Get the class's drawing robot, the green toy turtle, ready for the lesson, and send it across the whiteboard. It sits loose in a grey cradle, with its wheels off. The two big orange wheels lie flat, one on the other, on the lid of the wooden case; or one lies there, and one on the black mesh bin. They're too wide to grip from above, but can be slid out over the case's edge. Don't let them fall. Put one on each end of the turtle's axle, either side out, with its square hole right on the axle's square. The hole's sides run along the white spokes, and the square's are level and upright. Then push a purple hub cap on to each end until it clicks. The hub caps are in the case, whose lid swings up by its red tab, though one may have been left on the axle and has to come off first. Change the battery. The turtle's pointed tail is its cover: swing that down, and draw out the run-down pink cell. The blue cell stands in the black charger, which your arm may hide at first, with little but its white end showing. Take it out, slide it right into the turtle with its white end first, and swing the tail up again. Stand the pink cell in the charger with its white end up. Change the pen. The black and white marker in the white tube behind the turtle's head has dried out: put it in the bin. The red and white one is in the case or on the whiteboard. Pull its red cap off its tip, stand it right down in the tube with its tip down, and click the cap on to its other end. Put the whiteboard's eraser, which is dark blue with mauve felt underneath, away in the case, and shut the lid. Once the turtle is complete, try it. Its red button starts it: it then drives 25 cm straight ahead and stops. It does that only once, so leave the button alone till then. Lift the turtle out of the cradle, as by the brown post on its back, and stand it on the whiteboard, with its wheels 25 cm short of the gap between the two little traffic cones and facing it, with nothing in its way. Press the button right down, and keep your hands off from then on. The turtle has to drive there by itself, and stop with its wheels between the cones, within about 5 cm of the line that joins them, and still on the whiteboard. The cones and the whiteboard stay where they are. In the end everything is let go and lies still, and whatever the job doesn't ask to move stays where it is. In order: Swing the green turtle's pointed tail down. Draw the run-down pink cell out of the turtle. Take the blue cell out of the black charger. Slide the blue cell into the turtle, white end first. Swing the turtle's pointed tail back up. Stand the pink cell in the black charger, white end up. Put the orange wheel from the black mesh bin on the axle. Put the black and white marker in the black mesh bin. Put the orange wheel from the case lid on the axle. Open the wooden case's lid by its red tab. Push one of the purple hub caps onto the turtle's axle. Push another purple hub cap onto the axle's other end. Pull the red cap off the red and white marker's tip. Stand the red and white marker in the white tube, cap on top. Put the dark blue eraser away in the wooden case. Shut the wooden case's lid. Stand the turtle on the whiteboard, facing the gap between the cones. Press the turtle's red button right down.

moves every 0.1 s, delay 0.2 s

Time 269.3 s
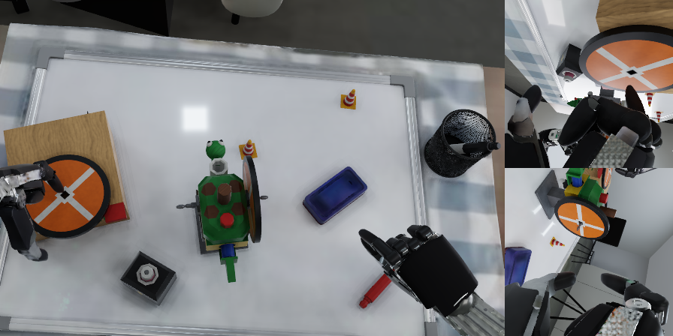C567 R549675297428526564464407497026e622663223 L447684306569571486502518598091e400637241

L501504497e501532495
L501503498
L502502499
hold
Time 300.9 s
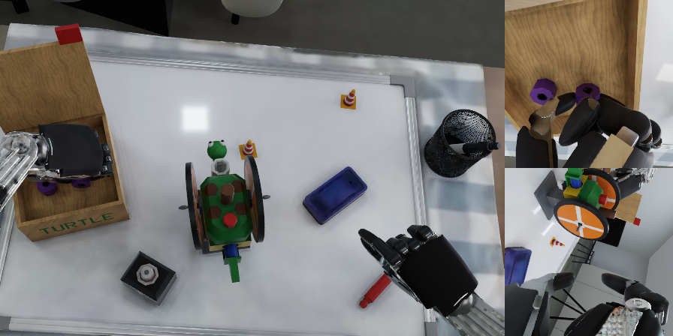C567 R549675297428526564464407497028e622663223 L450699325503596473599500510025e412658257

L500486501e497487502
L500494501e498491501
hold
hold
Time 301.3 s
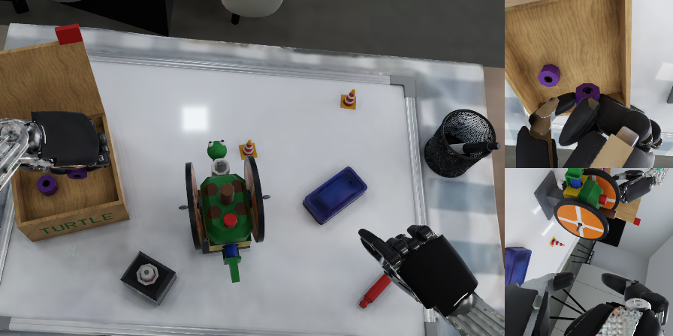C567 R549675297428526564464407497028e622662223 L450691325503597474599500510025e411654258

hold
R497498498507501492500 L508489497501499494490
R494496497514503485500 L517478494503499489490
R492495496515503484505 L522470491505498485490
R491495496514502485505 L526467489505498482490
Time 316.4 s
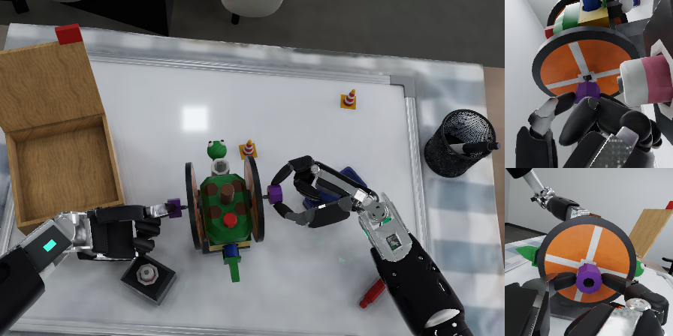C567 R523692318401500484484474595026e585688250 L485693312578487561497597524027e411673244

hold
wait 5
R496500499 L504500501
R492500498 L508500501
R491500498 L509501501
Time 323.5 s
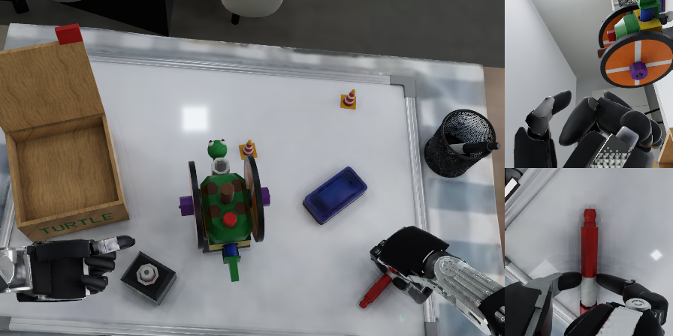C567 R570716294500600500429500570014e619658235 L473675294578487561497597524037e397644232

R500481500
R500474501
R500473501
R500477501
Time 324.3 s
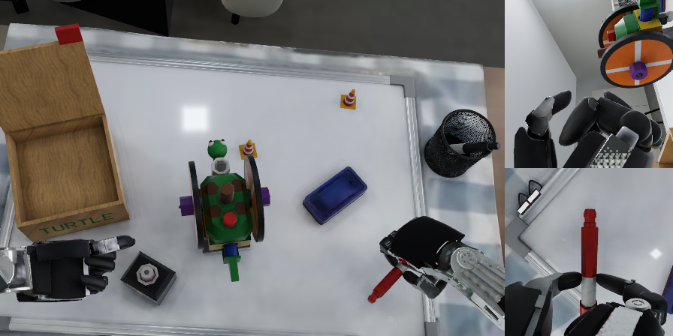C567 R570703294500600499429500571014e620652234 L473675294578487561497597524037e397644232

hold
hold
L501496501509504500500
L503491503517508500500
L505489504523510500500
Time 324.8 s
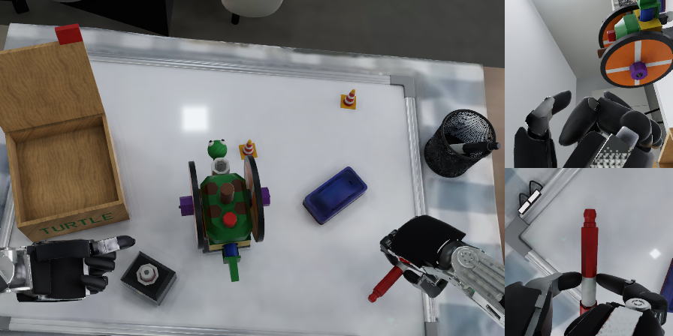C567 R570703294500600500429500570014e620650235 L473674295579486560497596527037e397645232

L506487505527512500500
L506489504523511499500
Re500493502 L506492504519509499500
Re500492502 L507493505521509500500e504506512
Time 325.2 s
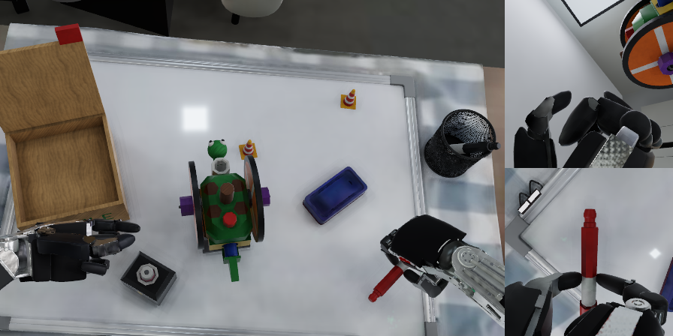C567 R570702294500600500429500571014e620650235 L474670296586470541503583555037e398651232

L509492505523510500500e505505515
L509492504521510501500
L508494504518509500500
L509495505520509500500
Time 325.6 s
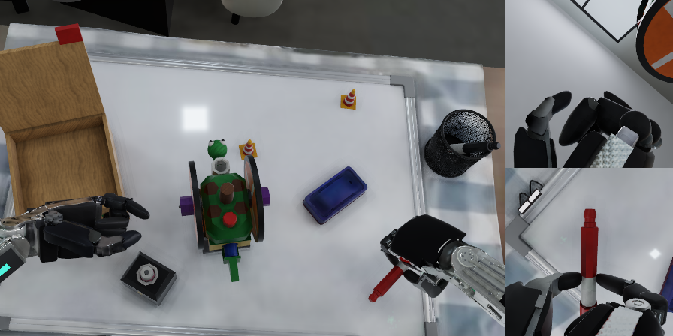C567 R570702294500600500429500570014e620648235 L478666298590458513515558580037e400655237

L511494505523510500500
L511494504521510500500
L510495504519509500500
Re499493502 L512496505521510500500
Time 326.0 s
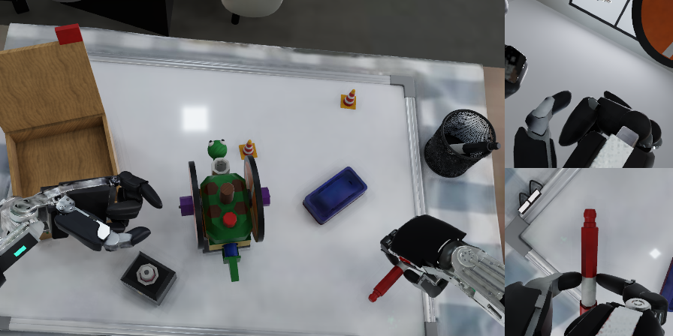C567 R570702294500600500429500571014e620648235 L481664299590458487528530591037e404659243

Re499493502 L514497505522511500500
R488491498503492504490 L513497505521510500500
R475484496505485510490 L512497505519508500500
R470480495506484511490 L514498505520509500500
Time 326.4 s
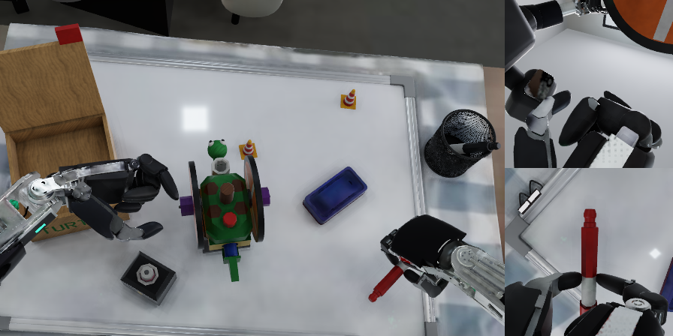C567 R569702294498600500428499569014e620646236 L486662301585466461542500591037e408661250

R471481495506485511490 L516498505523511500500
R471481495505484511490 L516498505521510500500
R470482495505484511490 L515499504518509500500
R470481496506484511490 L516500504520510500500
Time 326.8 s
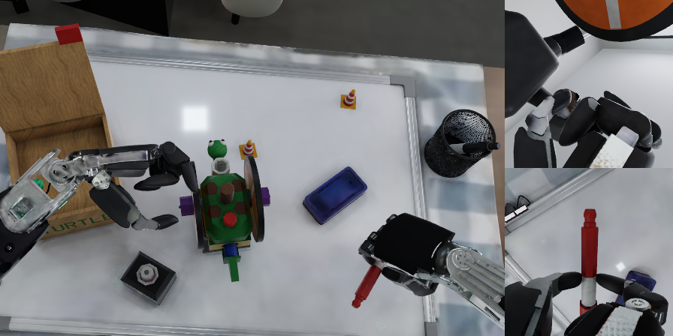C567 R559695292484598507417483553014e620646236 L490661303579479443552475581037e413663256

R470481495506484511490 L518500505523510500500
R470481495506484511490 L518500505521510500500e514492518
R470481495506483511490 L516501504519509500500e512489517
R470481495506483512490 L518501505522509501500
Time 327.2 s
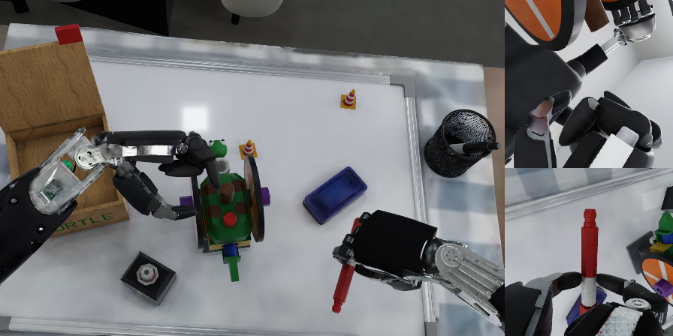C567 R547687291466594509411465531014e618647239 L496661305570499428562451561037e420663263

R471482496506484512490 L521502506524511501500
R471482496505484511490 L523503506524511500500
R470481496505484511490 L523504505523511500500
R470480496506484511490 L519503504518509500500e516492513
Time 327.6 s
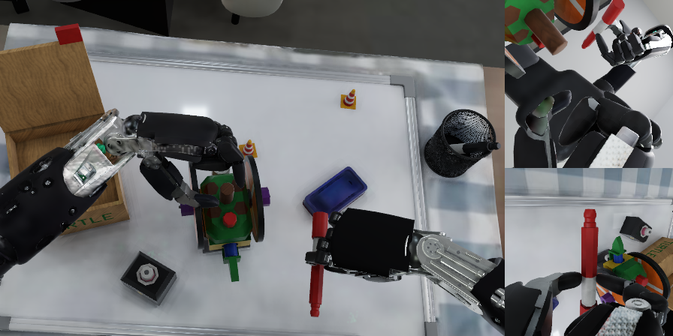C567 R535680290449586507414448505014e615649243 L503662307559524423569435532037e426660270

R470480496506484511490e482514517 L516502503513507500500e512492510
R474483496505486510490e483514515 L508501501507503501500
R478487497504488509490 L503500499
R488493499503494505490
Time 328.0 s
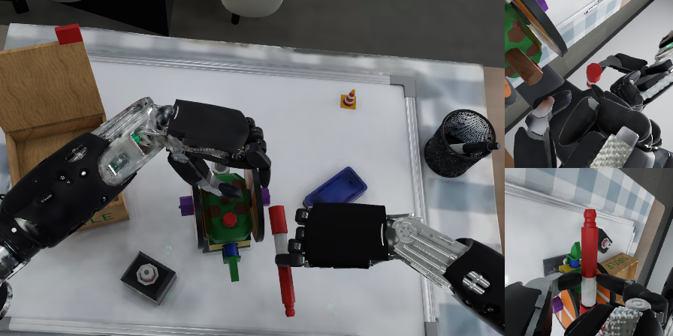C567 R521670288434575499427435478014e608653251 L511664309548546425571430503037e434658275

R496498499
hold
hold
hold
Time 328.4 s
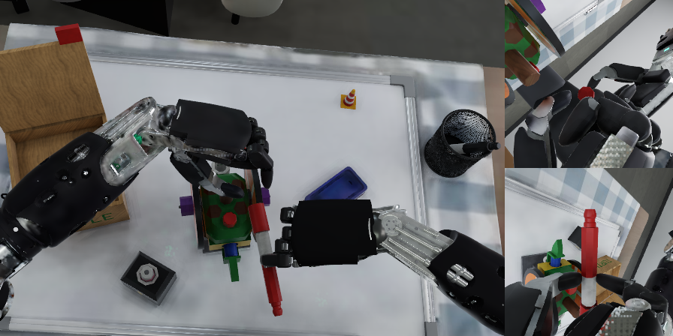C567 R517668288429571496433432470014e605656254 L512663309548546426571430502037e434658275

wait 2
L502503493499500499500
L504505486
L504506484498501500500
L503505485
L502503491
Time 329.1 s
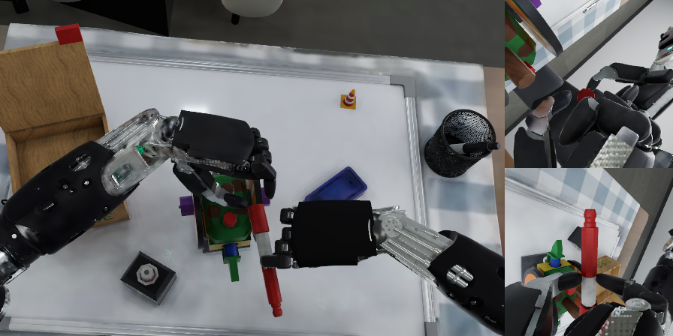C567 R517668288429571497433432470014e605656254 L513665305549545425571429503037e433659274

L500502498
L500500500499500500460
L500500500499500500460
L500500500500500500486
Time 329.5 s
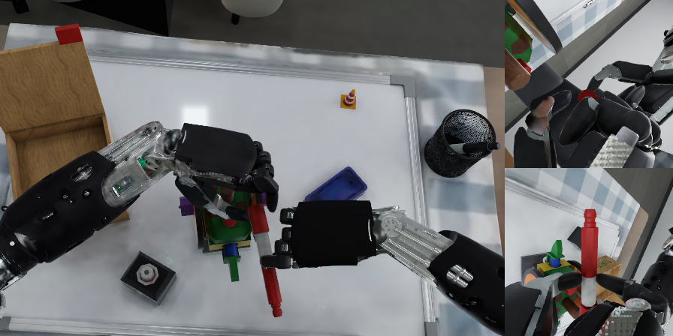C567 R517668288429571496433432470014e605656254 L513666302548544424571429504037e431660273

L500500500500500500486
L500500500500500500486
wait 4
R501501496 L499500505
R502501492 L497499509
R504502486 L496497514
R505503483 L496496517
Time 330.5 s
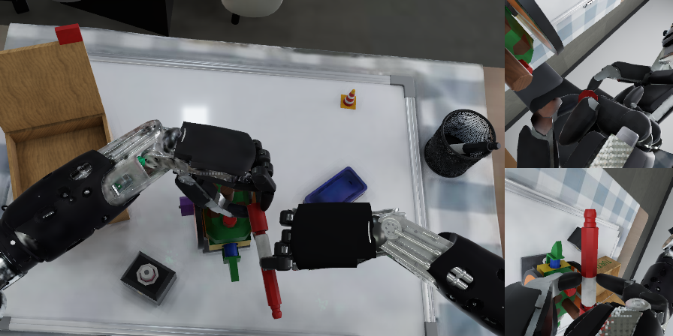C567 R517668287429571497433432470014e606656253 L513666303548544424571429504018e432660273

R504502490 L499496511
R502501497 L501497503
hold
hold
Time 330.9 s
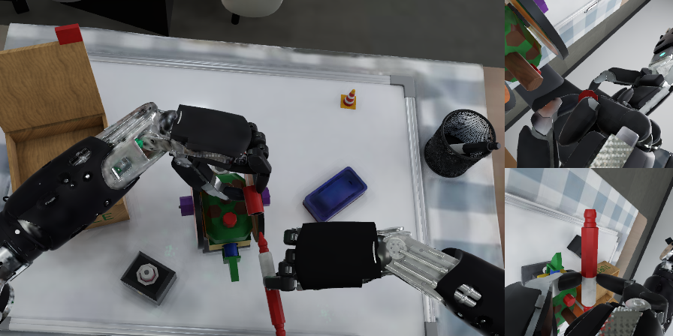C567 R518669282429570496434432470014e608656251 L512665308548544424571429504018e433659274

hold
R503502503498506501490 L499498500509497498490
R505503505496512502490 L497497500518495497490
R505504506495513502490 L494498498521493497490
R505503506495512502490 L495498496522493496490
R505503507495512502490 L495498495521493496490
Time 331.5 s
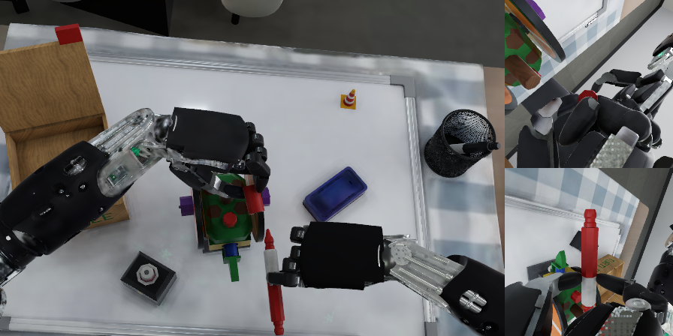C567 R519670283428569502432429480014e610656249 L512664308554555436568427495018e431660273

R505503508495511502490 L495498495520493497490
R505503508495511501490 L494498494519494497490
R505503509494511501490 L494498493519494497490
R505503510493511502490 L495498492520494497490
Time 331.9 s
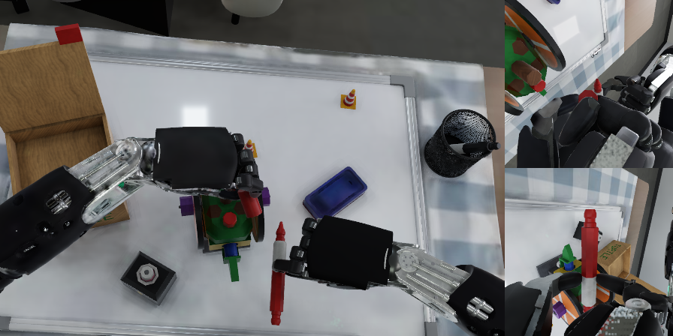C567 R521672286427567510432427498014e612658246 L510663306563568462565427478018e424662267

R505504511493511501490 L495498491521494496490
R505504512493511501490 L495499491520494496490e490512482
R505503513493510501490 L496499491519494497490e492512483
R504502513493510501490 L497499489519494496490
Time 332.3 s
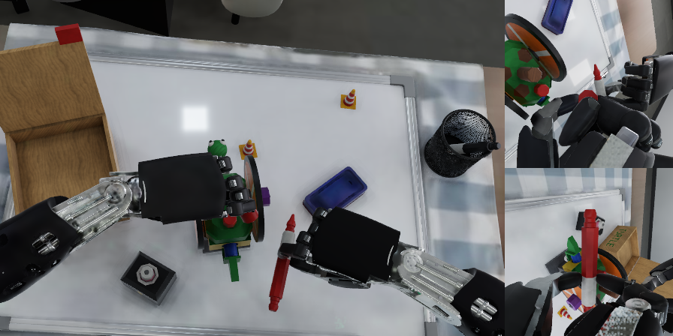C567 R523673290428567516435426516014e613659245 L508661303570571490563433461018e419665261

R503502514492510501490 L497499488520494496490
R502502513492510501490 L497501489520493497490
R501501513492510501490 L498501489520493497490
R501501513491509502490 L500502489519495497490
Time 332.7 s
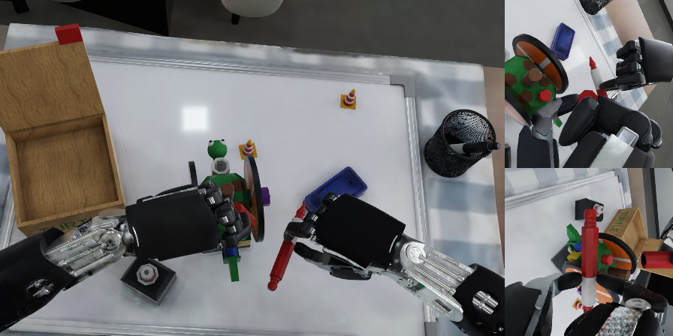C567 R525674296429568519440428534014e612660245 L507660299574565519563443448018e415669255

R500500513491509502490 L500502490518495497490
R500499512490509501490 L501502490519494497490
R499498511490509501490 L501503490521494496490
R499498511490509501490 L501503491520495496490
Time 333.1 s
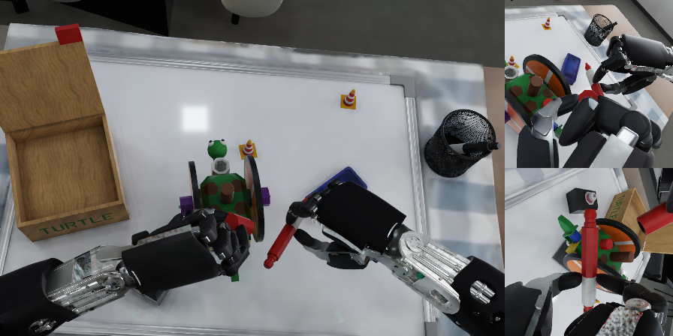C567 R526675301431569520447433552014e611661246 L506660296574551544566457439018e413672250

R499499510490508501490 L502504492519495497490
R499498509491508501490 L502503493520494497490
R498498507491507502490 L502503493521493496490
R497497505492506502490e494506504 L503504496517495497490
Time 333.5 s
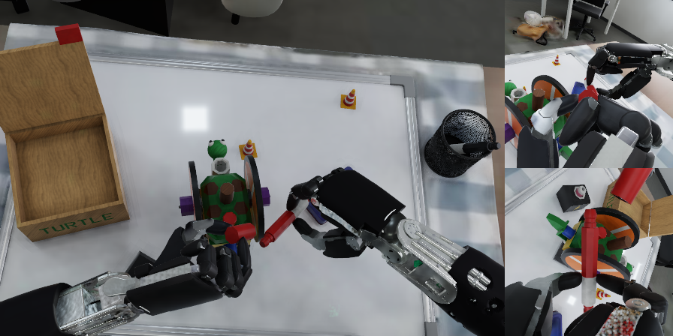C567 R526675305432571518456441568014e609662248 L507660293572528564570474433018e413675246

R497497504492505501490 L504505499512496498490
R498498502496503501490 L502503500507498499490
R499498501 L501503500
hold
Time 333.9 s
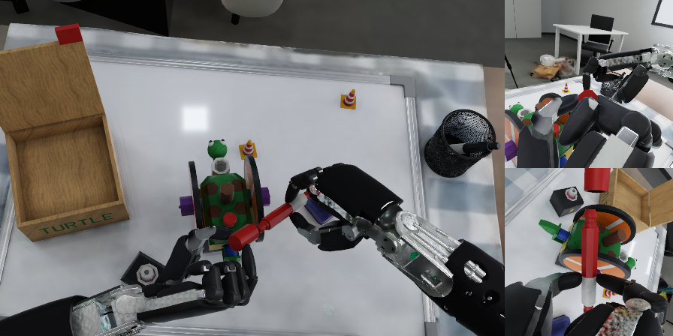C567 R525675307432572515463449577014e607664250 L508661291568509573574486434018e415679245

hold
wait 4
L499502500
R499499499 L499504500501500498490
R497498497 L501504502
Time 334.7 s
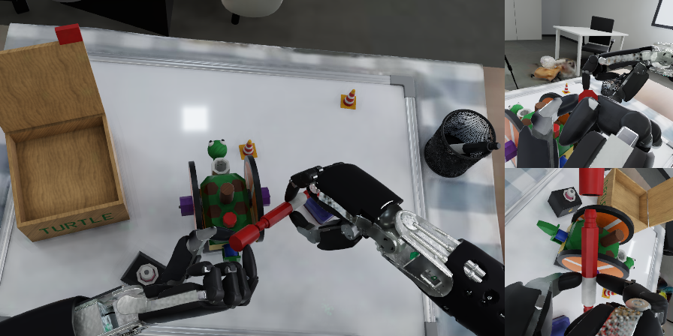C567 R525674307432572516464449578014e606664250 L508661291567508573574486434018e416679244

R496497496 L503504504
R496497496 L504503504
R496497496 L504502504
R495496496 L505503504
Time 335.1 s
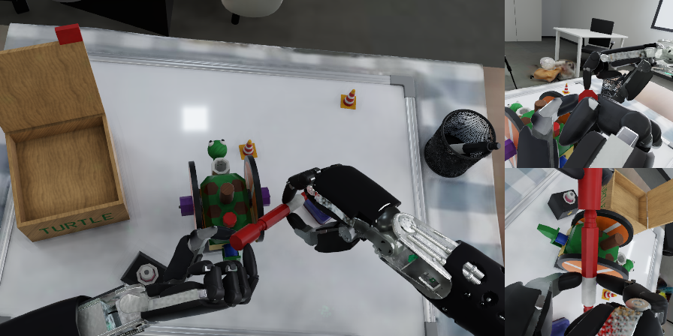C567 R524674306432571516464449578014e606664250 L508663292567506574574485434018e417681244

R496496496 L505503504e502497508
R497498497 L503502502e500496506
R497498497 L502501500
R497498497 L500501499
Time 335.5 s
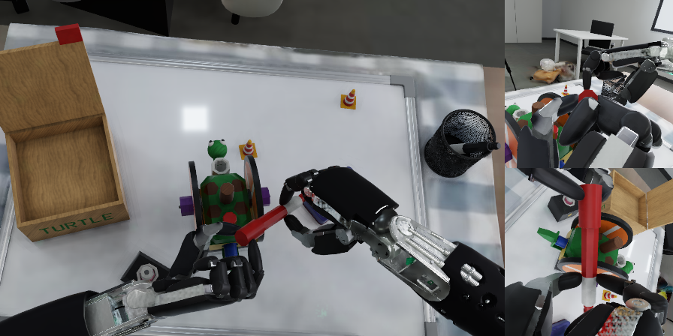C567 R523673305432572517465449579014e606664250 L510664294567505574574485434018e418681246

R498499498
R498499498
R498499499
R498499499
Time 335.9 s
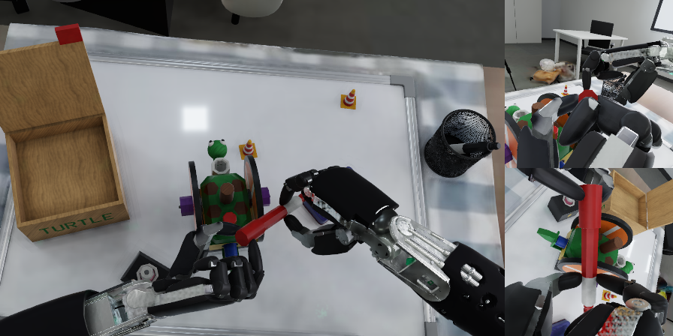C567 R523673305432572517465449578014e606664250 L510664294567505574573485434018e418680247

R498499498
R498499498
R498499499
R498499499
R498499499
R499499498
R499499498
R499499499
R499499499
R499499499
R499499499500499500528
R499499499500499500528
R499499499500499500517
R500501500499500500505 L499498500
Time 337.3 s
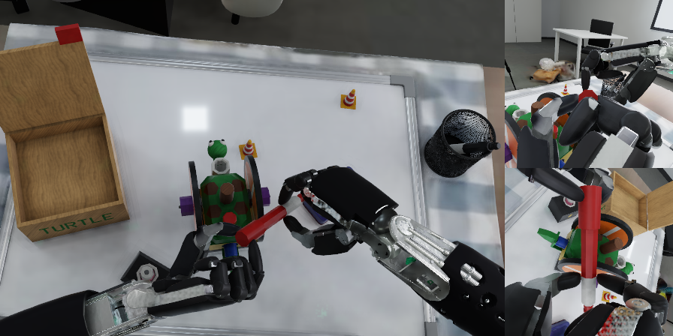C567 R523673305432572516464449578023e606664251 L510664293568506573573485434018e418680247

L499498500
hold
R502501501
R511492499 L498484505497499503490
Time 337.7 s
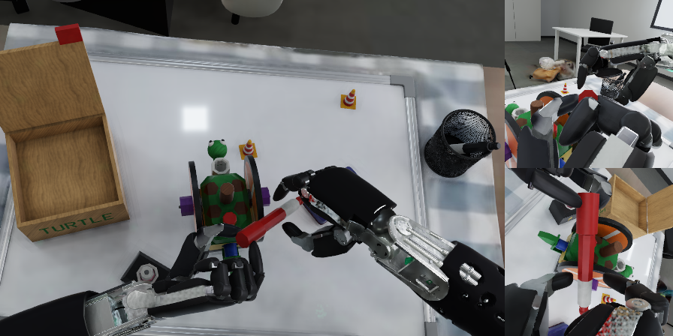C567 R522672305432571515463449578032e606663250 L510664293568507573573485434018e418679247

R519483498 L497471510494499506490
R523488497 L496460513494500508490
R524496496 L496457514493500509490
R526505496 L496458515493500510490
R525509496 L496462515492500510490
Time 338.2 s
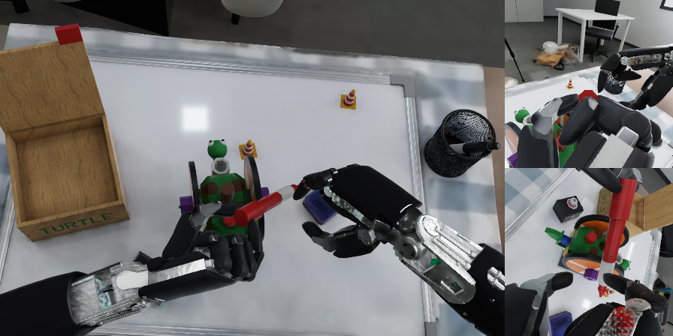C567 R529667303431571515464449578032e610661247 L509653298565522572576486436018e416673252

R524510496 L495466517491499511490
R524510496 L495469520490499512490
R525510496 L495475521489499512490
R525510495 L495480521489499512490
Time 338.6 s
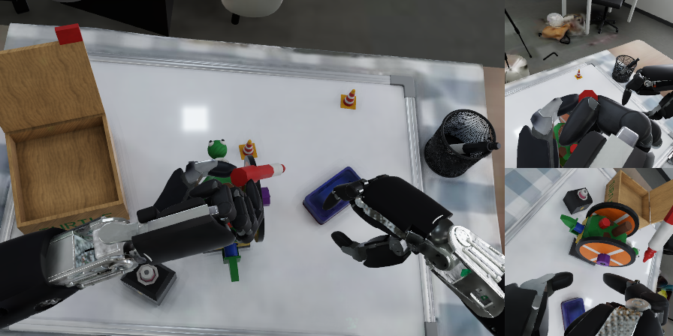C567 R539670301432571515463449578032e616659239 L507640305559545567578489438018e417663260

R523509496 L494490521489499513490
R521508496 L494496522488499513490
R512505498 L495507522487499513490
R504502500 L496513521488499512490
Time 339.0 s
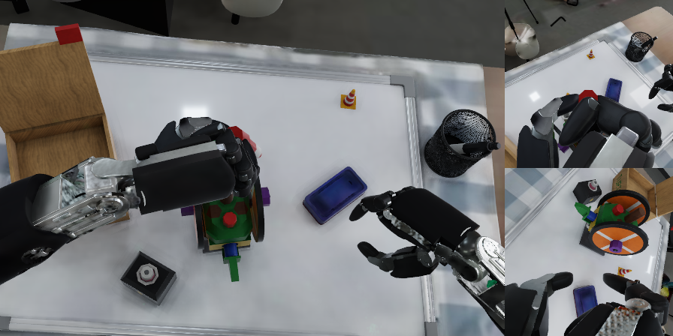C567 R548674299431571515463449578032e620657232 L505635314547567557580494441018e420653267

L496523520488500512490
L496529519488500512490
L498528515490500509490e505488505
L499523512493500507490e502486504
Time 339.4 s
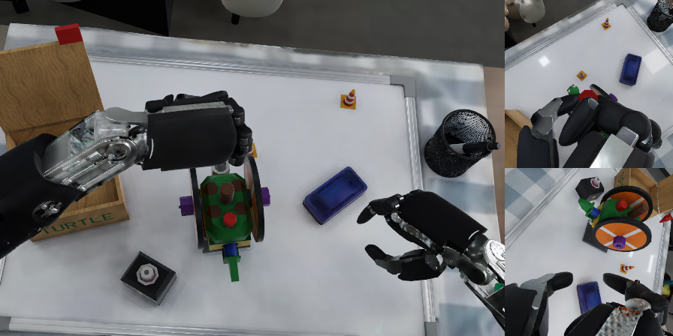C567 R550675298432571515464449578032e621657231 L502643323531585543581500442018e424649271

L498510507497499504490
hold
hold
hold
